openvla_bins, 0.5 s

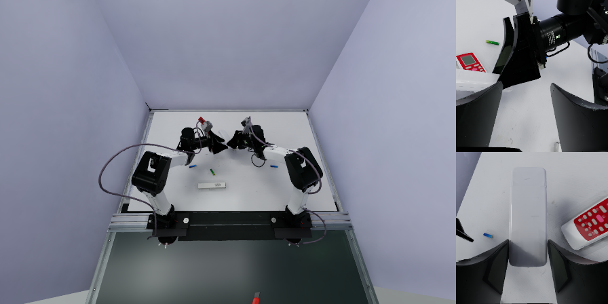R 20 -52 1024, -72 -29 63, 68 -10 73, 50. L -21 -47 939, 95 -24 21, 31 56 -77, 65. Camera 957, 1 -52 -85

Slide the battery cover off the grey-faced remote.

148 134 133 144 136 58 18 144 151 140 179 107 156 178
